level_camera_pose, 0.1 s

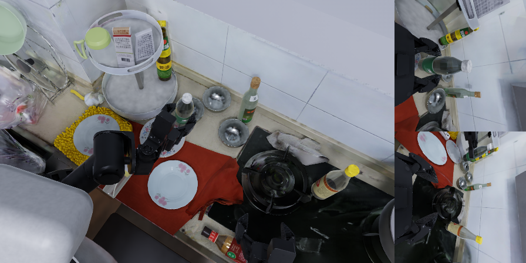R 188 816 127, 19 56 80, 97 3 -25, 92. L -41 809 465, 41 38 83, 85 18 -50, 55. Camera 974, 0 90 43, 100 0 0
R547704282519556580597503475092 L490702366541538583585518450055

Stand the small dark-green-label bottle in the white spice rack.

L487702373527535590591521465014
